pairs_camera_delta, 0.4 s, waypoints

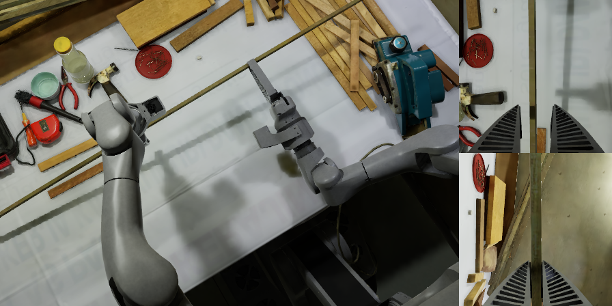R 60 -226 1324, -52 -85 4, 0 -5 -100, 15. L -230 -53 1302, -1 4 100, 52 85 -3, 49. Camera 1381, 0 -24 -97

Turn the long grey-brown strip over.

R: position x=+0 y=+0 z=+0 grip=-15 | L: position x=+0 y=-3 z=+9 rotation rx=+0.0 ry=+0.1 rz=+0.5 grip=+1
